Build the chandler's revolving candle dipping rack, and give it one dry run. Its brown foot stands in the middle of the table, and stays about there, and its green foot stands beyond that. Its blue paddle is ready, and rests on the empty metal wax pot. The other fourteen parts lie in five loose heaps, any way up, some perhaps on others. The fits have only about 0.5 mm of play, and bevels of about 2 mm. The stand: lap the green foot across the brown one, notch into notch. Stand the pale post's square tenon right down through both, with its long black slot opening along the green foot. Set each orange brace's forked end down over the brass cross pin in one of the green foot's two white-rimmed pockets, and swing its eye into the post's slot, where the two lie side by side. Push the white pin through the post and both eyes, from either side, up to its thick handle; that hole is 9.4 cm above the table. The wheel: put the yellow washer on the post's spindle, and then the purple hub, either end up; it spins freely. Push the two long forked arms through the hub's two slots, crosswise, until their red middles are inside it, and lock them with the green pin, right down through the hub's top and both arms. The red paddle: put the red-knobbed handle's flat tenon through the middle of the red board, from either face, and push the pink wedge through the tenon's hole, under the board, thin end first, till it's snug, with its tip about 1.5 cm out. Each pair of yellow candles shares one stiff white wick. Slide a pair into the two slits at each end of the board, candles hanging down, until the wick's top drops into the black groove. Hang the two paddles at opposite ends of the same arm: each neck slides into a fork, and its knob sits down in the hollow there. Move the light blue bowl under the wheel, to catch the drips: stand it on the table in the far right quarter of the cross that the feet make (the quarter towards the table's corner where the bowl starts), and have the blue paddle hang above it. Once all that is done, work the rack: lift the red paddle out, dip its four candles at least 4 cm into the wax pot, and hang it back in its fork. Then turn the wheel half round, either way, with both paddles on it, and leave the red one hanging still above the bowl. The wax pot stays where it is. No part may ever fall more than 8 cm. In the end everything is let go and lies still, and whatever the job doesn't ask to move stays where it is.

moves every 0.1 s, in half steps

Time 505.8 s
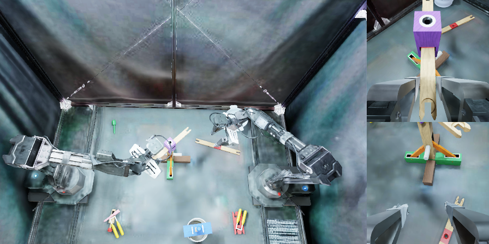C565 R539766350439577479515485402047 L478758328546575547430498571021

R565556515507520477500
R565558515509522477500
R561556515509522477500
R561560515507522477500
R561564515507522477500
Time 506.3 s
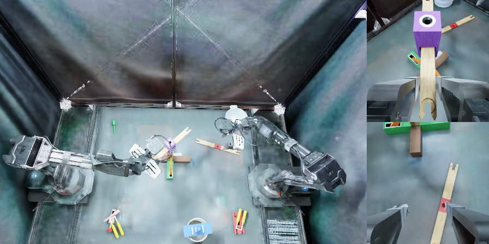C565 R551778351451587491497489401047 L478758328546575547430498571021

R555558514506520479500
R551564514507522477500
R549568514507522475500
R543564511509518477500
R531560508506512481500
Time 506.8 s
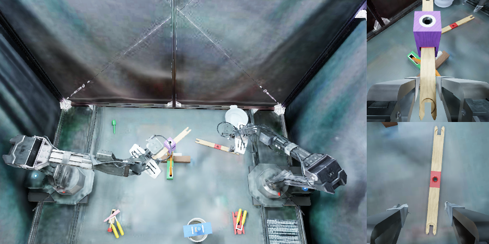C565 R561791353464593503480495402047 L478758328546575547430498571021

R524558505504510482500
R518552504504508484500
R514544504501506488500
R512536503501504490500
R510532501501504492500
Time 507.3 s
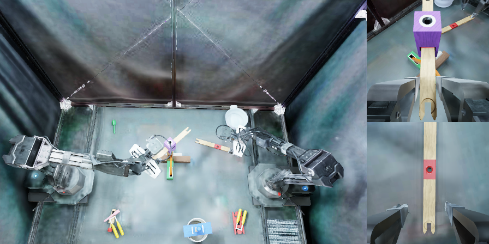C565 R564798354472596507474499404047 L478758328546575547430498571021

R506528501501502494500
R506528501
R506528501501500494500
R504528498
R504522498
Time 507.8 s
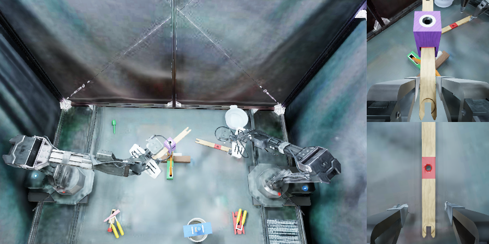C565 R564802354474596508472500404047 L478758328546575547430498571021

R506516501
R506512501
R506510501
R504510500
R506510501
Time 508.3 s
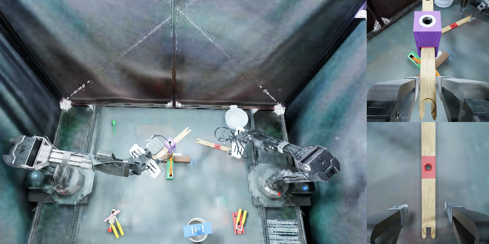C565 R564803354474596508472501404047 L478758328546575547430498571021

R504508500
R504504500
hold
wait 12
R498506500
R498512502
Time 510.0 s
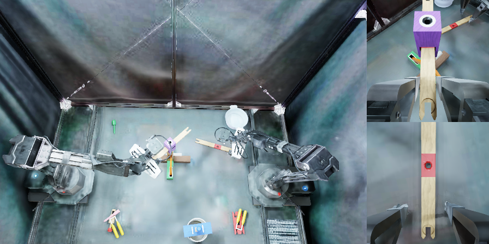C565 R565805354475597508473501404047 L478758328546575547430498571021

R496516502
R498510500
R498510498
R498514498
R496516498
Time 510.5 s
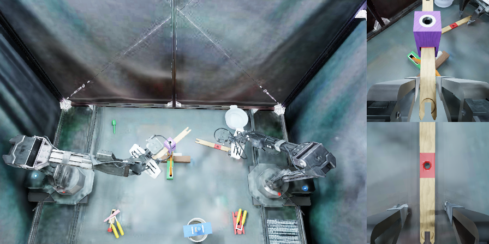C565 R565808355475597508472501404047 L478758328546575547430498571021

R496512498
R496510498
R498510498
R498506498
R498504496
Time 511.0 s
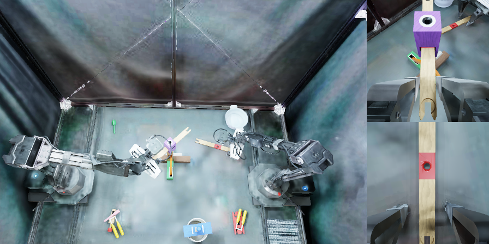C565 R564809355475597508472501404047 L478758328546575547430498571021

R498502496
R498502496
R498502496
hold
hold
hold
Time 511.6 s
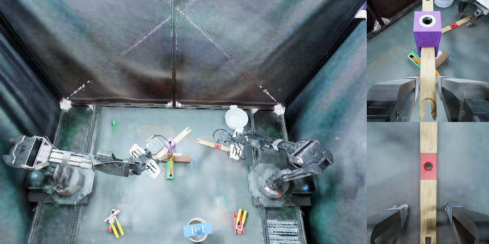C565 R564810354475597508473501404047 L478758328546575547430498571021

hold
R500500500500502500460
R500498502500502500460
R500500500500500500467
R500500500500500500479
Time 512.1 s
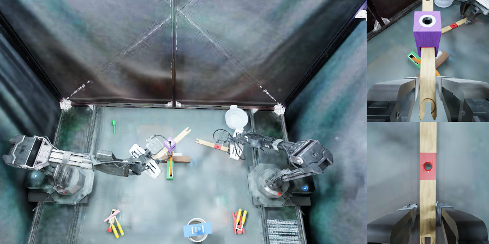C565 R564810354475597508472501404022 L478758328546575547430498571021

R500498500500500500479
R500498500500500500479
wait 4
R500486502
R500472500
R491448495500502502490
R481428494
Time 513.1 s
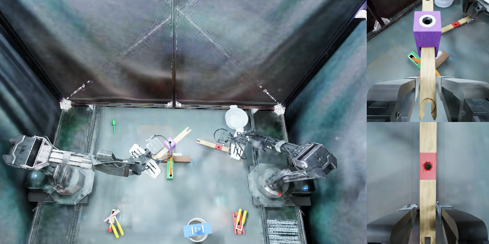C565 R565805352476597506471499404022 L478758328546575547430498571021

R463416468500504502490
R450412444498508502490
R438410425498508502490
R436410420498508502490
R435410416500510500490
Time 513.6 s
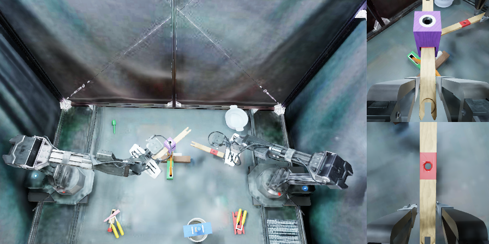C565 R554788337478598504462495408022 L478758328546575547430498571021

R435406418502514498490
R433406416504514498490
R433406416504518498490
R433406416508524501490
R433410416508528501490
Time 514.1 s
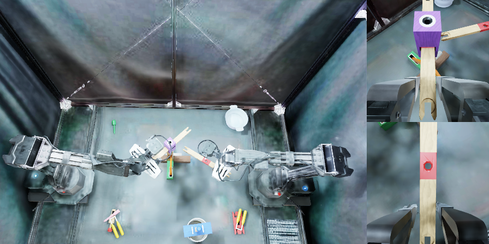C565 R543772320483598508447498415022 L478758328546575547430498571021

R434414420509530505490
R434418426509532507490
R449442454509522507490
R462466478506510505490
R472478497504504504490
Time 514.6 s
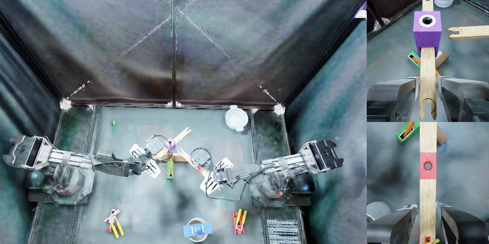C565 R532759305484597517432502427022 L478758328546575547430498571021

R474482499504504504490
R476484499502504504490
R476486497502504504490
R482486498
R486488500
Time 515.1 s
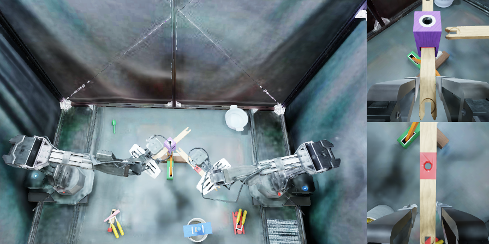C565 R529757305484597518430502429022 L478758328546575547430498571021

R488488503
R490490503
R490490503
R490488503
R492494503
R496496502
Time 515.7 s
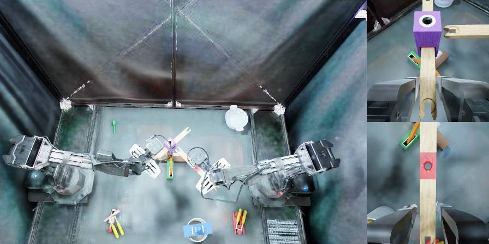C565 R528756305483597519430501429022 L478758328546575547430498571021

R498498502
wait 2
R492498499
R486498500502498500490
R484500500
R486502500
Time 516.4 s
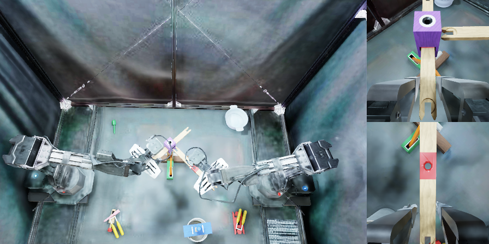C565 R526756305482596519430501429022 L478758328546575547430498571021

R492500501
hold
hold
hold
hold
hold
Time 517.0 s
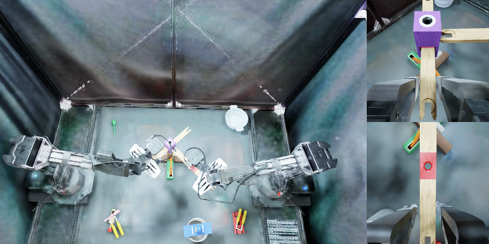C565 R525756305482596519430501428022 L478758328546575547430498571021

hold
R500502504
R497502506
R495502508
R493500505
R491498507
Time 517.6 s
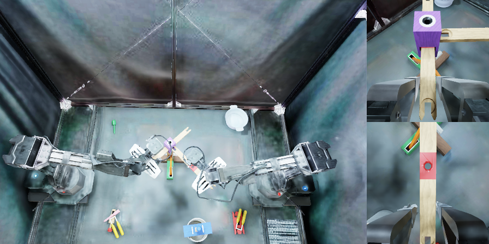C565 R524756306483596520430502428022 L478758328546575547430498571021

R491496505502500500490
R489496507
R491498505
R491498507
R491496507
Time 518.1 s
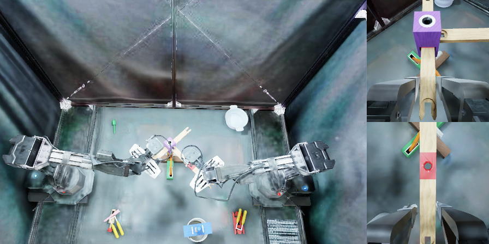C565 R523756307483596521430503428022 L478758328546575547430498571021

R489498511
R487498511
R489498511
R489498511
R487498511
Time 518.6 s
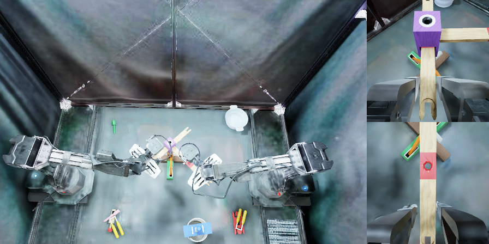C565 R521756310483596521430504428022 L478758328546575547430498571021

R487498511
R487498511
R487498511
R487498511
R487496511
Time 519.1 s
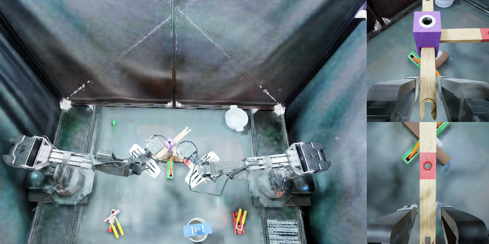C565 R518756312483596521430503428022 L478758328545575547429498571021

R487496513
R485498510
R487496511
R487498511
R487498511
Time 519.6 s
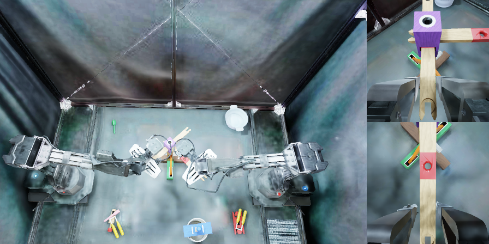C565 R516756314484596521430504428022 L478758328545575547429498571021

R487498511
R487498511
R487498511
R487498509
R487498513
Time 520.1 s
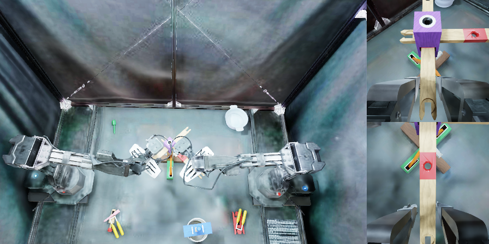C565 R513756317484596521430504429022 L478758328545575547429498571021

R487498511
R487496511
R487496511
R489498511
R489496509
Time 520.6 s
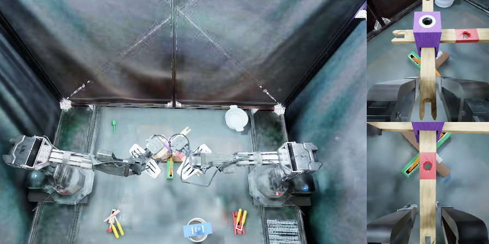C565 R511756319483596521430504428022 L478758328545575547429498571021

R487498511
R489498511
R489496513
R486496515
R489498511
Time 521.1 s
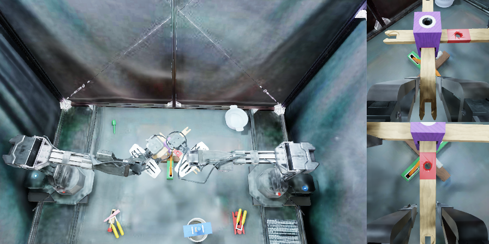C565 R509756321483596521430503428022 L478758328545575547429498571021

R489498511
R489496513
R489498513
R489498513
R489498513
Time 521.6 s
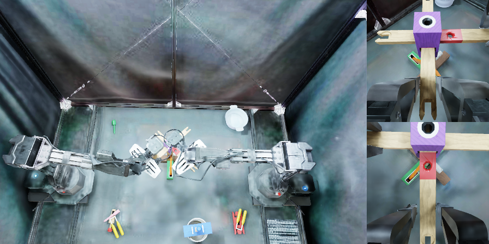C565 R506756323483596521430503428022 L478758328545575547429498571021

R489496511
R489498513
R489498513
R489496513
R489498511
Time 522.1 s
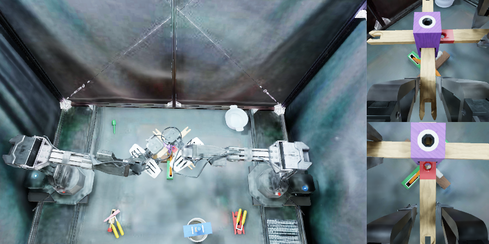C565 R504756326483596521430503428022 L478758328545575547429498571021

R489498513498500500490
R489498511
R491500511
R489500513
R489500513
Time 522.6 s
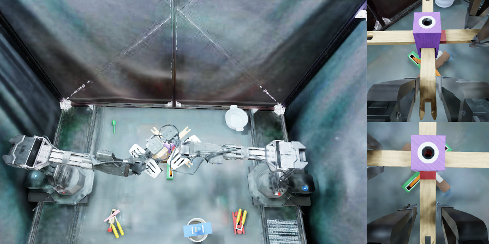C565 R502756328483597520430503428022 L478758328545575547429498571021

R491500511
R500500500
R500500500
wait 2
R498498504
R495498508500502500490
R495498508
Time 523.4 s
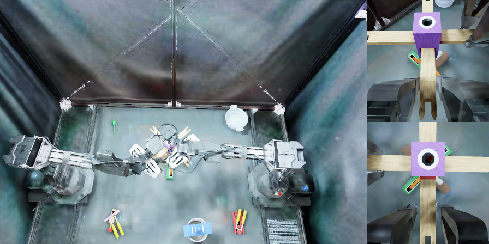C565 R500756329484597520430503429022 L478758328545575547429498571021

R497498506
hold
hold
hold
R500500502500500500514 L500498500500500500514
R500500502500500500512 L500498500500500500513
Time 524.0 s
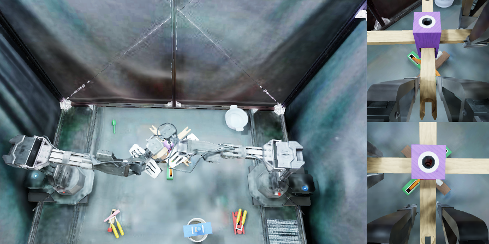C565 R500756329484597520430503429027 L478758328546575547430498571027

R500498502500500500509 L500498500500500500510
R500496498 L498500504
R500496496 L500502504
R498498496 L500500504
R501486494
R503474492
R511460487 L494490497
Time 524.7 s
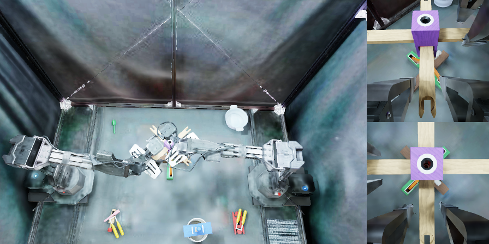C565 R501754330485597520429504429032 L478758328546576547430498571032

R518448484 L487480489
R543452475498494502500 L477464485500498500500
R565456473496492504500 L472454481498498498500
R557472478496494502500 L479462486
R563490479496492500500 L475478505492492499500
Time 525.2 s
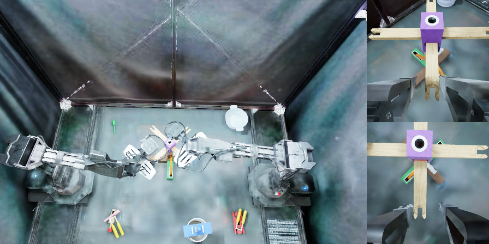C565 R509747326484597518432503427032 L473753325544577547428498569032

R573504476496492498500 L469492523486488502500
R584504473494490499500 L464494536483482504500
R586504471494490499500 L454506549481478506500
R585506473494490497500 L450514555479478506500
R585508473494490497500 L445522560479478506500
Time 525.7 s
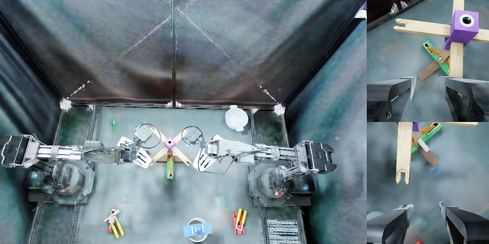C565 R526747322484598514436500423032 L465753334535584541420504559032

R584512473492490497500 L443530560479478508506
R584514473492492495500 L443536556479478508506
R583514475494492495500 L443538556479478508500
R561512481496492496500 L459528540485484504500
R559512480496492496500 L459530540485484504500
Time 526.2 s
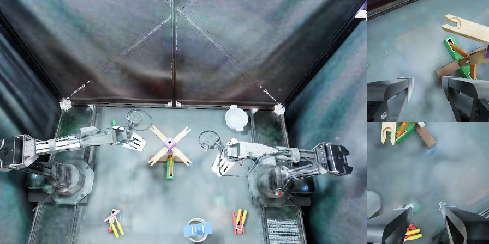C565 R541747317483598510441498419032 L454759345525591534411508546038

R567516477494492495500 L455534543485486504500
R577516474492490495500 L448542555483482506500
R561516479494492495500 L459532542485484504500
R559516480495494493500 L459534540485484504500
R565518479495492493500 L455542543483484506500
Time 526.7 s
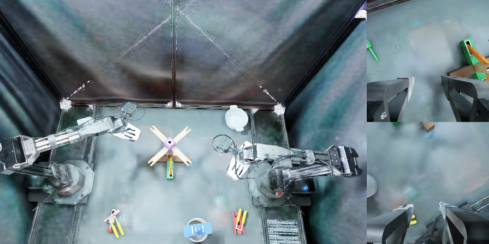C565 R555748314483598505445495417032 L445765355520594527407510535038

R573518478495490493500 L448550553481482508500
R557518480495492493500 L459540540485484506500
R546516483497494494500 L460542538483486506500
R544518485497494494500 L457546540481486506500
R546518485497494494500 L448550551479480508500
